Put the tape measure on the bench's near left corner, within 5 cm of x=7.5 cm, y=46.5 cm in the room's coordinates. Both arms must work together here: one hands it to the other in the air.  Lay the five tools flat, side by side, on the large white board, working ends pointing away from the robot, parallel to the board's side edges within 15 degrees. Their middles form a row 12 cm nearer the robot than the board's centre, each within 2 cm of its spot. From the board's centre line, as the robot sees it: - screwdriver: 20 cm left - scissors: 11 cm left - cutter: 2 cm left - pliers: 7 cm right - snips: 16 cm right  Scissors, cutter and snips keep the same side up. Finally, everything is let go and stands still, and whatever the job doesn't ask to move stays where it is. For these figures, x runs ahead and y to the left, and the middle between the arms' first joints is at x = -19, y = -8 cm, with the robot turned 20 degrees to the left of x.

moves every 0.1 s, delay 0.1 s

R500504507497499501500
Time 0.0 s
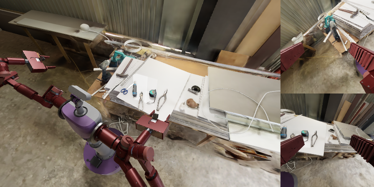C556 R529685333553538576585470456092e526714217 L317684445543563565556539426092e221700407

R499508514495498503500 L499500502
R498515528490497505500 L499500502
R498522539485496507500
R498526546482496509500
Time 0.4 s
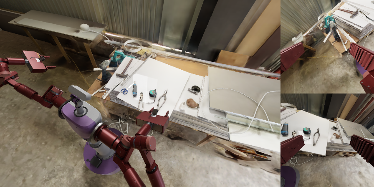C556 R528689342548548573588469463092e523703220 L317684445543563565556539426092e221700407

R497528551481496510500
R498530553480495509500
R498531553480495509500
R497530552480495510500
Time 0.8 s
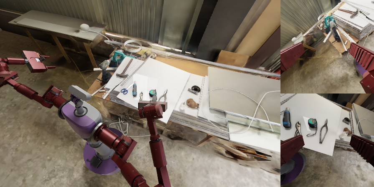C556 R526700364535573559594473478092e519675237 L317684445543563565556539426092e221700407

R498528552480495510500
R498530552480496510500
R497529552480496509500
R497529552480495509500
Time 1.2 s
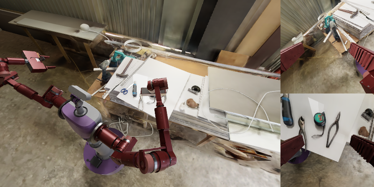C556 R525712387519591536598482493092e521657271 L317684445543563565556539426092e221700407

R497527552481495509500
R498525547482496508500
R498524544483497508500
R499515531489498506500
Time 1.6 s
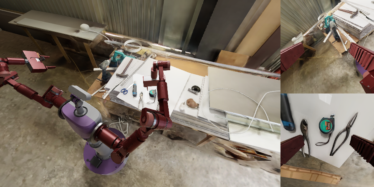C556 R523723409505599510600494504092e522657309 L317684445543563565556539426092e221700407

R499512520493499504500
R501504507496500501500
hold
R501499498
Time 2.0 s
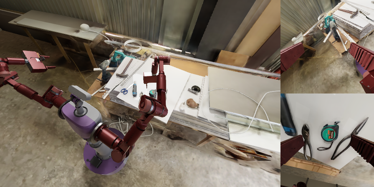C556 R522728416500600500600500507092e520662327 L317684445543563565556539426092e221700407

R502498499
R502498499
hold
R501499498
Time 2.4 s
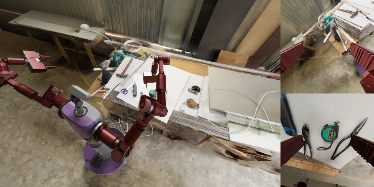C556 R522728416500600500600500506092e520662327 L317684445543563565556539426092e221700407

hold
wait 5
R502507498
R504514496
R505528495
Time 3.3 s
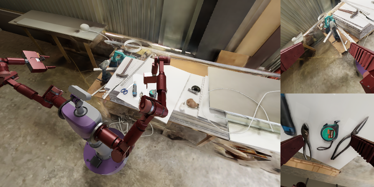C556 R522729415500600500600500507092e521662326 L317684445543563565556539426092e221700407

R506539495500501501500
R504540496
R502537498
R501527499
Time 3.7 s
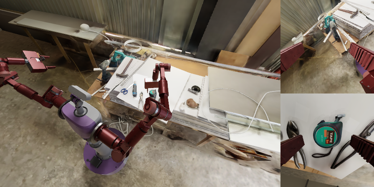C556 R524744414499600500600501506092e526665323 L317684445543563565556539426092e221700407

R500517499
R501509500
R500505500
R500502500
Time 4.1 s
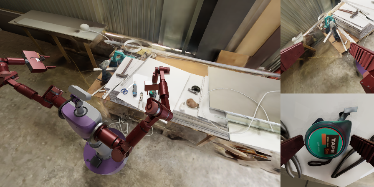C556 R524751413499600500600501506092e528666324 L317684445543563565556539426092e221700407

hold
hold
hold
R500500500500500500460
R500500500500500500460
